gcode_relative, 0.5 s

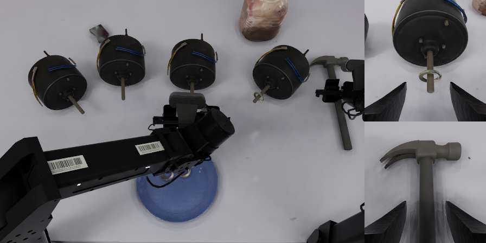R 421 -427 26, 72 -2 -69, -4 -100 -1, 46. L 339 -25 74, 86 -1 -51, -3 -100 -2, 55. Camera -3 -8 701, 43 1 -90, 0 -100 -1

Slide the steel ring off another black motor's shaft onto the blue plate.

T1 G91 G1 X-7.5 Y0.4 Z23.5 A0.2 B0.0 C-0.3 S55.1
T2 G91 G1 X25.3 Y-1.0 Z-12.4 A0.1 B0.1 C0.3 S15.5
